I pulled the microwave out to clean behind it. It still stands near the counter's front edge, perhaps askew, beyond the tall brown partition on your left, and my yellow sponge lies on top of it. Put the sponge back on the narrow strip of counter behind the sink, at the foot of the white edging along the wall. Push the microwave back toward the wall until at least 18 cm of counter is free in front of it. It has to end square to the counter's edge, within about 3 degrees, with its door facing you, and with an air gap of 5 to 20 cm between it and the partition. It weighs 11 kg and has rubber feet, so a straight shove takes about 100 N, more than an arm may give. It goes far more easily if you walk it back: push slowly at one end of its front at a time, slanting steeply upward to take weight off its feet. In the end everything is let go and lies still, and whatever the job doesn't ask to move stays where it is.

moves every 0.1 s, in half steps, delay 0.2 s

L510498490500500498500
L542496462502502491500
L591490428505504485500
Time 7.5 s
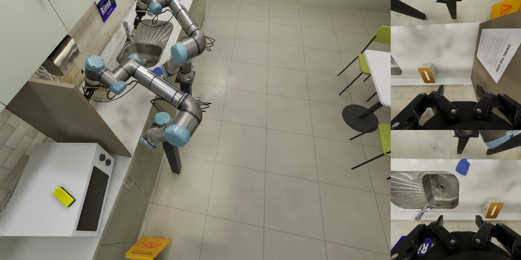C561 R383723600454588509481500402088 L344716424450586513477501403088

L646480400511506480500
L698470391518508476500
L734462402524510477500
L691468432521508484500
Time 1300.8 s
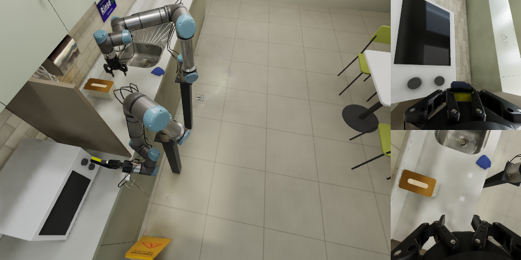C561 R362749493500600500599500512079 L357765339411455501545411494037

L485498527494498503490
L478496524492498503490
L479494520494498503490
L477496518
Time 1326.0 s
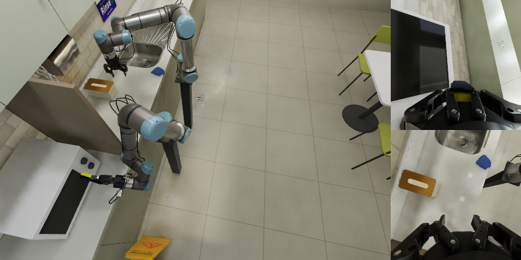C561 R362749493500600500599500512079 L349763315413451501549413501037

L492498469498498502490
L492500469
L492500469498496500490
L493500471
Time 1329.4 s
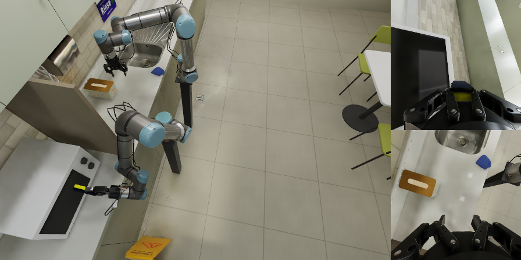C561 R362749493500600500599500512079 L345764300413450497550413503037

L488504455502496500490
L491502463
L489502463
L489502461502496500490
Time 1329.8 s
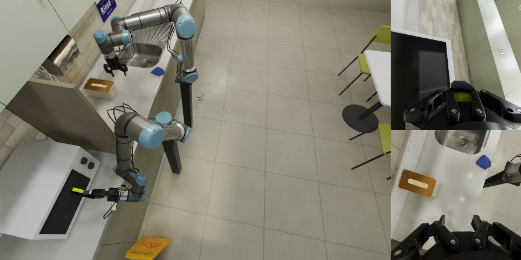C561 R362749493500600500599500512079 L344764295413450496550413503037

L490502469
L490502467
L489502463500496500490
L487502460
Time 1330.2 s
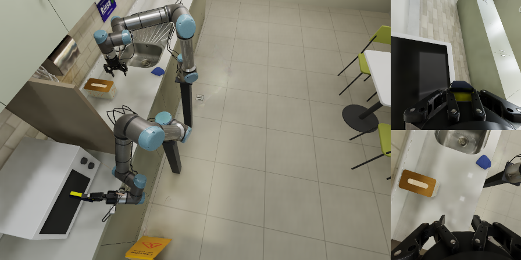C561 R362749493500600500599500512079 L342764291413450494549413503037

L486502456500494500490
L490502465
L489502463
L487502464
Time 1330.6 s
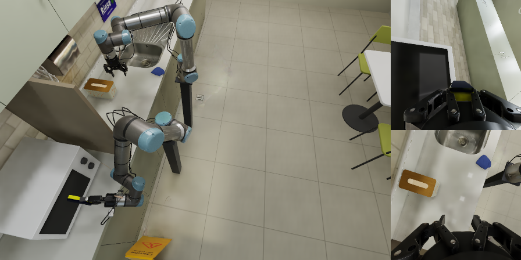C561 R362749493500600500599500512079 L341765287413451493549413504037

L490500469
L488500468500498500490
L487500464500496502490
L487500460
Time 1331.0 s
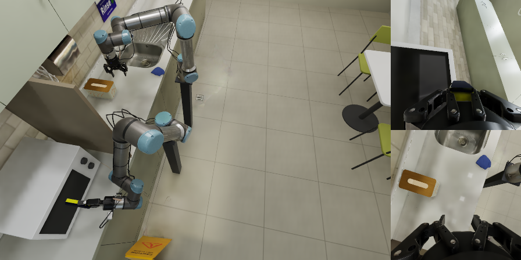C561 R362749493500600500599500512079 L340765283413451492549413505037

L486502456
L488502466
L487502464500496500490
L487500464
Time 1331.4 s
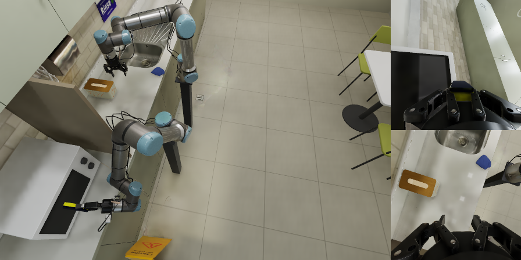C561 R362749493500600500599500512079 L338765278414450491550413505037

L490500469
L490500467
L489500463500496500490
L491500471
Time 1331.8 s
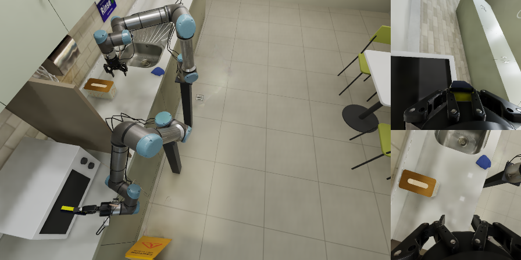C561 R362749493500600500599500512079 L336765274414450490549413506037

L490500467
L487500464500496502490
L491500471
L488500468
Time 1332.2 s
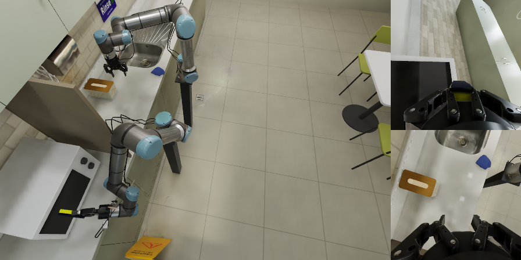C561 R362749493500600500599500512079 L335765270414450489549413506037

L487500464500496502490
L487500460500494500490
L486500456500494500490
L490500465
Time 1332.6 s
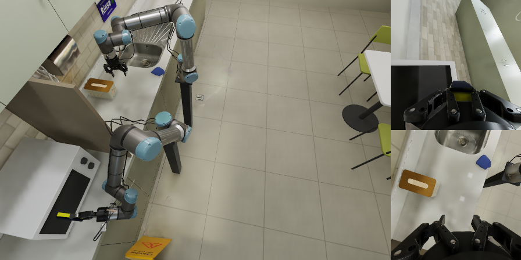C561 R362749493500600500599500512079 L334765266414450488550414507037

L489500463
L489502461498496502490
L490502469
L490502467498496502490
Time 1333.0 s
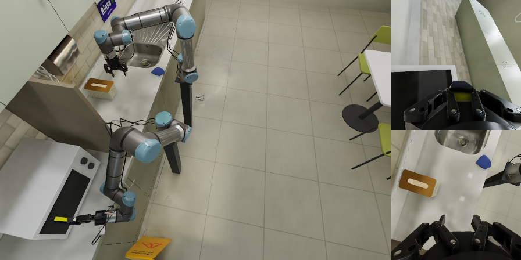C561 R362749493500600500599500512079 L332766262415450486550414508037

L490502465500494500490
L491500471
L490500469
L490500469
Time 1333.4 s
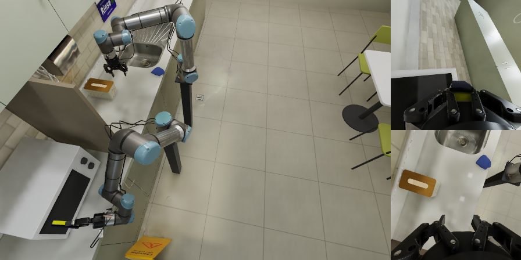C561 R362749493500600500599500512079 L331766258415449485550414509037

L490500469500496500490
L490502469
L491502471500496502490
L491502473500496502490
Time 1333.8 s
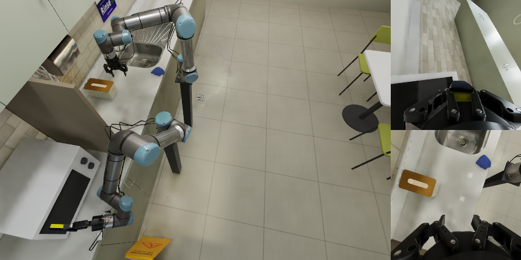C561 R362749493500600500599500512079 L330766254415449483550414509037

L491502475
L490502479500496500490
L489500482
L487500484
